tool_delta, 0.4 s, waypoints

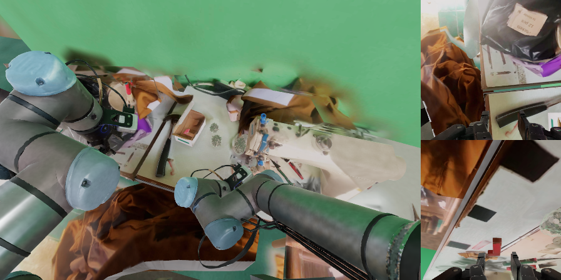R 165 704 192, 75 64 14, -19 0 98, 36. L -279 511 290, -5 99 15, 42 -11 90, 40. Camera 756, 0 86 51, 100 0 0

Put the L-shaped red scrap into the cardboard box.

R500500500500500500499 L529468481496497499499
